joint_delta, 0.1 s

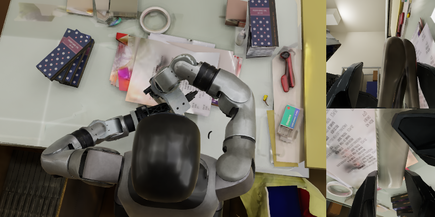R joints -86 -16 65 21 -49 -64 58, 268 53 116, 21 17 -96, -72 70 -3, 30. L joints -17 50 -50 1 64 -21 33, 220 12 100, 43 -90 0, 3 2 -100, 61. Camera -145 -7 1166, 32 4 -95, 11 -99 0

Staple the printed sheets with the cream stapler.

R498499497501501500499470 L499503498506500497499501
